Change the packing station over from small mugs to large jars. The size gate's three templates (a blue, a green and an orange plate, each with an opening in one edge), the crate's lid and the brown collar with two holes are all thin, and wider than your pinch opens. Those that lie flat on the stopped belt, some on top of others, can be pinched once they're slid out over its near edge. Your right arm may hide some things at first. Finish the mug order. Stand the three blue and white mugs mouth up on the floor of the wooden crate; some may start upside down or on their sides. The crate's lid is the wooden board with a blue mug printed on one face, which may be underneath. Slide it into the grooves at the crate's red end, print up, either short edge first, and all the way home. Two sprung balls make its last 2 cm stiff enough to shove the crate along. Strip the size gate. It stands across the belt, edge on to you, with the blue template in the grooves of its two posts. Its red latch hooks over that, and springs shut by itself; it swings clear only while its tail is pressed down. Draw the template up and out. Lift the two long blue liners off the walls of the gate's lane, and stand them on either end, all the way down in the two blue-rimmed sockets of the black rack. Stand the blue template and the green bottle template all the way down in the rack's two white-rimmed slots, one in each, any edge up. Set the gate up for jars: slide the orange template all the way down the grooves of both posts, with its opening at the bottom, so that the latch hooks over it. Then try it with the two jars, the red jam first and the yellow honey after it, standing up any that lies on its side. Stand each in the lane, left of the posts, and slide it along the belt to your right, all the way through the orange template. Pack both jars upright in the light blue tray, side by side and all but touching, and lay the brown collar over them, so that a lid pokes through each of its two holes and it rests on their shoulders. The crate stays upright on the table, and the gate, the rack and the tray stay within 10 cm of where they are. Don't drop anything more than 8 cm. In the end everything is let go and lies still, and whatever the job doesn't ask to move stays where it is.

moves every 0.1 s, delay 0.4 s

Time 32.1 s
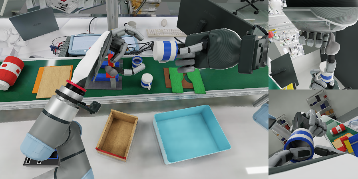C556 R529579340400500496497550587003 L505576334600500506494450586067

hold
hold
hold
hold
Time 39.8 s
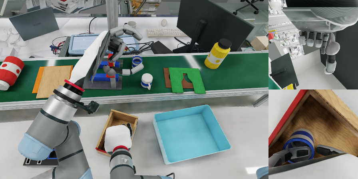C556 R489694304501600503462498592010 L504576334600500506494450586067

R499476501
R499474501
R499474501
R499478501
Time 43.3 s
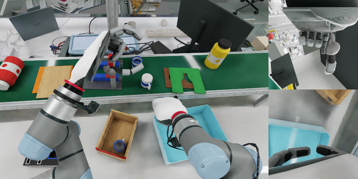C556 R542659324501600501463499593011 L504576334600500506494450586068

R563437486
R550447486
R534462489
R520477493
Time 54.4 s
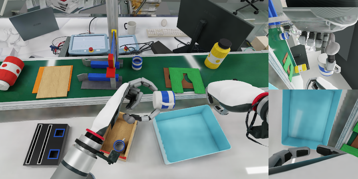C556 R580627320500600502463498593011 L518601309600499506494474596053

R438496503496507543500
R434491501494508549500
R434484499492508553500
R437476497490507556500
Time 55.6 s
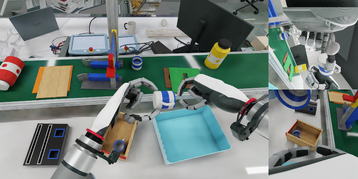C556 R545616321415553499490485598012 L518601309600499506494474596053

R503479492491499522500
R503487494494499514500
R502494496496499508500
R501498498498499504500
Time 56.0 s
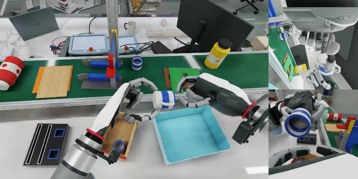C556 R542606319402517495494494600012 L518601309600499506494474596053

hold
hold
hold
hold
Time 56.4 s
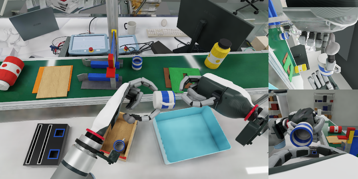C556 R542602317400501494494499600012 L518601309600499506494474596053

hold
hold
hold
R495500499500501500516
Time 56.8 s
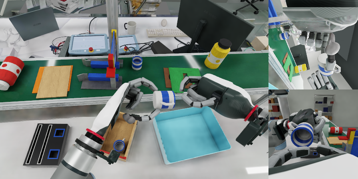C556 R542602317400500494494500600012 L518601309600499506494474596053

R490499499500501500516
R486498498500502500511
R486497497500502500505
R485498497
R486498498
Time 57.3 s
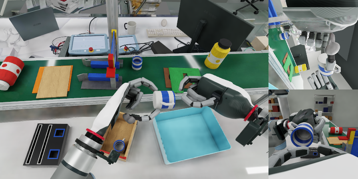C556 R542602317400500494494500600019 L518601309600499506494474596053

R486499498
R487499498
R488499498
R489499498
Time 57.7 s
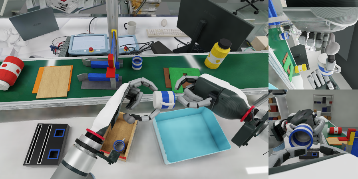C556 R539602317400500495495500600023 L518601309600499506494474596053

R490499499
R491499499
R492500499
R493500499
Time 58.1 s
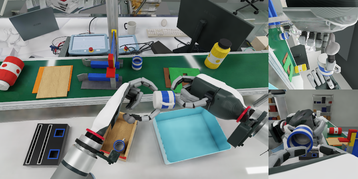C556 R536602317400500496496500600023 L518601309600499506494474596053

R493500498
R494500498
R494499498
R494499499
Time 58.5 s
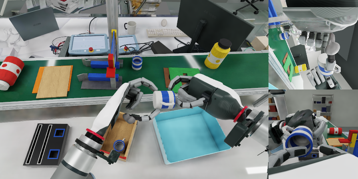C556 R534602317400500496496500600023 L518601309600499506494474596053

R495499499
R495499499
R495499499
R495499499
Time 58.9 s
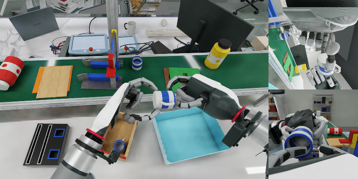C556 R533602316400500496496500600023 L518601309600499506494474596053

R495500498
R495500498
R496500498
R498499499
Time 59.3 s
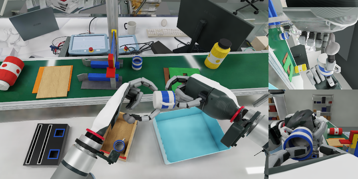C556 R532602317400500496496500600023 L518601309600499506494474596053

R500499499
R500499499500500500473
R500499499500500500473
R500500499500500500490
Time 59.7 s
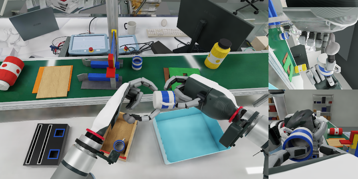C556 R531602316400500496496500600023 L518601309600499506494474596053

hold
hold
hold
hold
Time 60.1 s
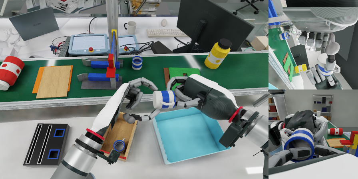C556 R530601316400500496496500600004 L518601310600499506494474596053

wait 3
R500497500 L499500500500500500530
R500495500 L499500500500500500530
R500495501 L494500500500500500526
R500495501 L490500500500500500508
R500497501 L487499499500500500505
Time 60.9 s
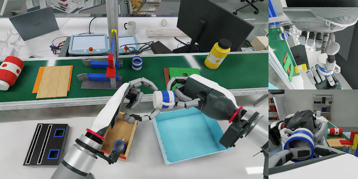C556 R530601316400500496496500600003 L518601309600499506494474596053

R500498500 L487498500
L487499499
L487499499
L487499499
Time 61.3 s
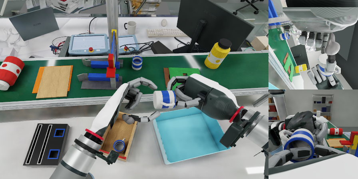C556 R530601316400501496496500600003 L517601309600499506494474596066

L488499500
L488498500
L489498500
L490498500
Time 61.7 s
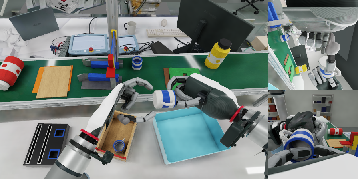C556 R530600316400501496496500600003 L514601309600499506494474596066

L491499500
L492499500
L494499500
L494499500
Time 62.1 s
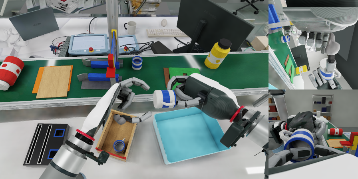C556 R530600316400500496496500600003 L511601309600499506494474596066

L495499500
L495499500
L495499500
L495499500
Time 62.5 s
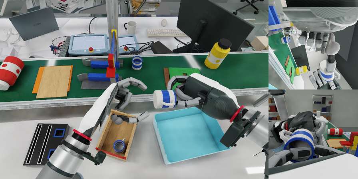C556 R530600316400500496496500600003 L509601309600499506494474596066

L495498500
L496498500
L496498500
L496499500
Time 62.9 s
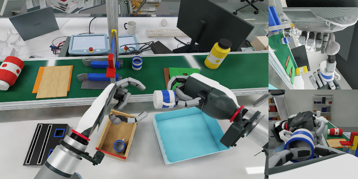C556 R530600316400500496496500600003 L508601309600499506494474596066

L496499500
L495499500
L495499500
L496499500
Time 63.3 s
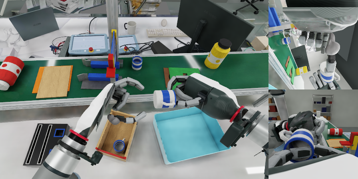C556 R530600316400500496496500600003 L507601309600499506494474596067

L497499500
L498499500
hold
hold
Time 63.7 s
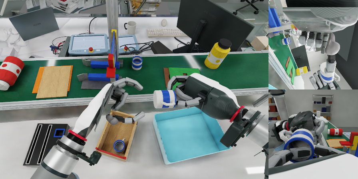C556 R530600316400500496496500600003 L506601309600499506494474596067

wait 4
L492506502
L470520506
L436540512
L395558515
L406551513
L376555511
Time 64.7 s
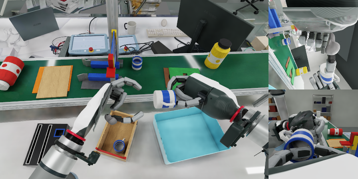C556 R530600316400500496496500600003 L505601309600499506494474596067

L405539507
L378540502
L361535496
L385527494
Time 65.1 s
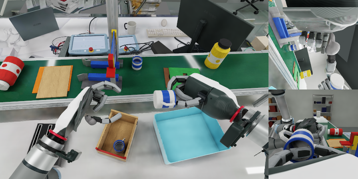C556 R530600316400500496496500600003 L486612312600499506494473596067

L383521490
L406514489
L433509491
L457506494
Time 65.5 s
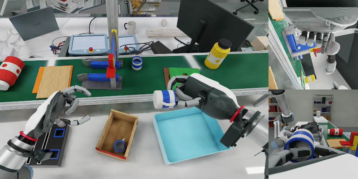C556 R530600316400500496496500600003 L458622314600499506494473596067

L476504496
L488503498
L494502499
L497502500
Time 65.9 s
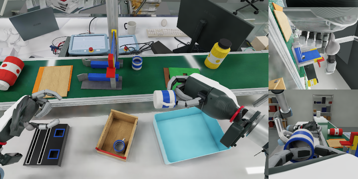C556 R530600316400500496496500600003 L433625312600499506494473596067

L498501500
hold
hold
hold
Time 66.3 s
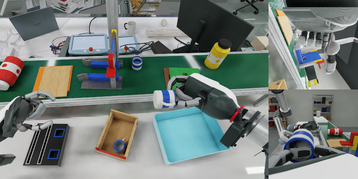C556 R530600316400500496496500600003 L430626311600499506494473596067

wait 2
R500497500
R500495500
R500495500
R500494501
R501495501
R501496501
R501497501
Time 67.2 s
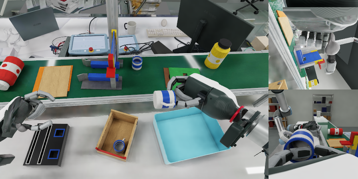C556 R530600316400501496496500600003 L430626311600499506494474596067

R500497500
R500498500
hold
hold
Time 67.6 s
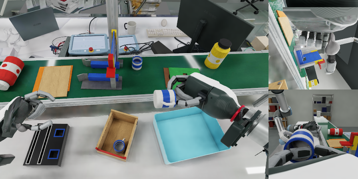C556 R530600316400501496496500600003 L430626311600499506494474596067

hold
hold
hold
R498503501500500499500
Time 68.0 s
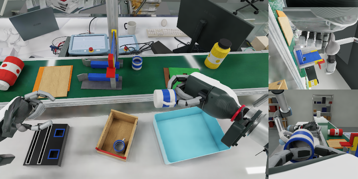C556 R530599316400500496496500600003 L430626311600499506494474596067

R493511504501500496500
R485523507501501492500
R475538511501501487500
R465554515502502481500
R457567516502502476500
R451578516502502472500
R447585514503502468500
R446589511503501464500
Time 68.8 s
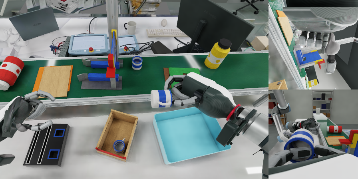C556 R528603318400506497497499600003 L430626311600499506494474596067

R446589506503500462500
R449586501503498460500
R453581496503497460500
R458573491503496460500
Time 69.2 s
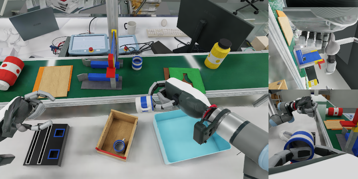C556 R517620322404528499498498600003 L430626311600499506494474596067

R464564487502495461500
R469554485502495464500
R475544483502495467500
R480534484501495471500
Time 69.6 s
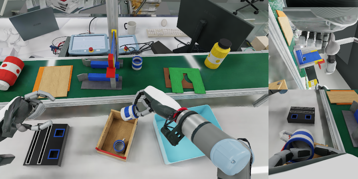C556 R504641324418557500497496600003 L430626311600499506494474596067

R485526485501495476500
R490518488500496483500
R493511492500497489500
R496507494500498494500
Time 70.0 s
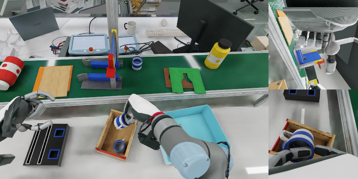C556 R497655321439579498492496600003 L430626311600499506494474596067

R497504496500499497500
R498503497
R498502498
R499501499
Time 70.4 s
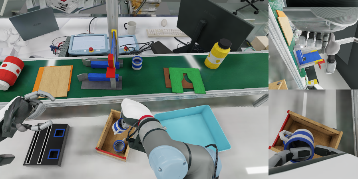C556 R494660318453588496488498599003 L430626311600499506494474596067

hold
hold
hold
hold
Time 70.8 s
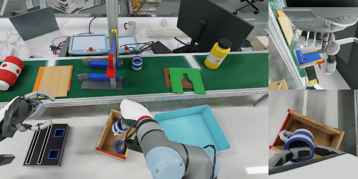C556 R493660317454589496488498599003 L430626311600499506494474596067

R496509501500500496500
R487530503502500486500
R476551504503500473500
R467562502505499462500
R463559499506497458500
R467544496505497462500
R476526496504497473500
R485513497503498483500
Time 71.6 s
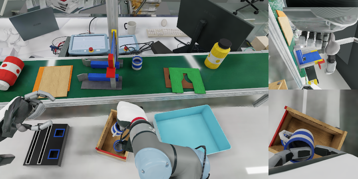C556 R491667318464593497488498599003 L430626311600499506494474596067

R492505498502499491500
R496502499501499496500
hold
hold
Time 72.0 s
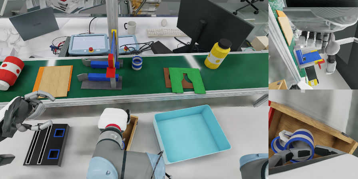C556 R482679318496600500485499599003 L430626311600499506494474596067

hold
hold
hold
hold
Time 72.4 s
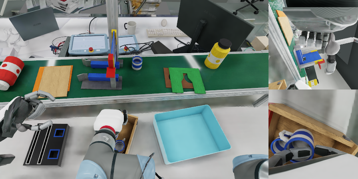C556 R481680317499600501484499599003 L430626311600499506494474596067

R500506501
R500512501
R500518501500501500500
R501517501
R501520501
R501521501
R501523501
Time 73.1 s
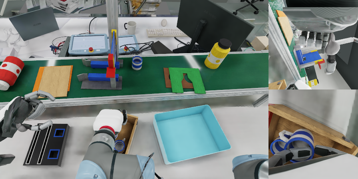C556 R481681317499600501484498599003 L430626311600499506494474596067

R501525501
R502521500
R502520500
R502520500
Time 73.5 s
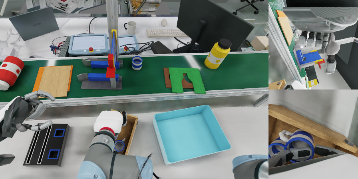C556 R481685318499600501484498599003 L430626311600499506494474596068

R502518500
R502515499
R502513499
R502511499
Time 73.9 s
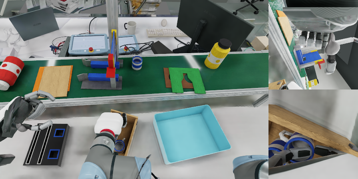C556 R481690318499600502484498599003 L430626311600499506494474596068

R502508500
R502506500
R503505499499501499517
R500500500500500500517
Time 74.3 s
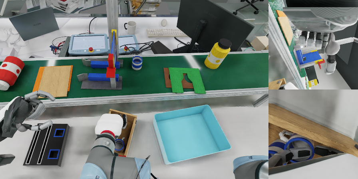C556 R481693318499600502484498599003 L430626311600499506494474596068

R500500500500500500511
R499498501
R499498501
hold
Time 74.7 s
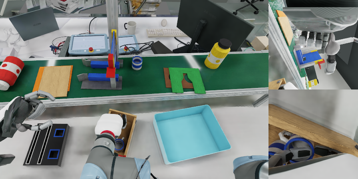C556 R480694318499600502485498599006 L430626311600499506494474596068

hold
hold
hold
hold
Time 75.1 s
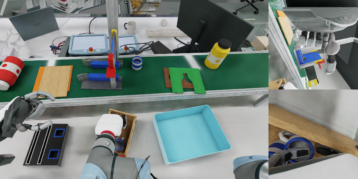C556 R480693318499600502484498599011 L430626311600499506494474596068

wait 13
R500494500
R500488500
R500486500
R499481500
R498478500
R498476500
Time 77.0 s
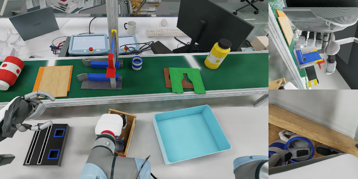C556 R480693318499600502484498599011 L430626311600499506494474596068

R497476500
R498475499
R498475499
R498479499
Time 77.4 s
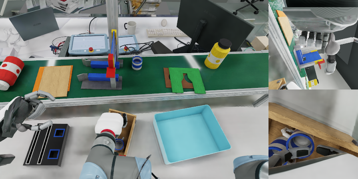C556 R481689318499600502485498599011 L430626311600499506494474596068

R498484500500500500507
R498489500500500500507
R498493500500500500506
R498495500
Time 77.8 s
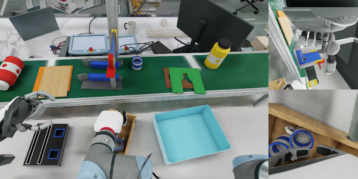C556 R481684318499600502485498599011 L430626311600499506494474596068

R498497500
R498498500
R499498500
hold
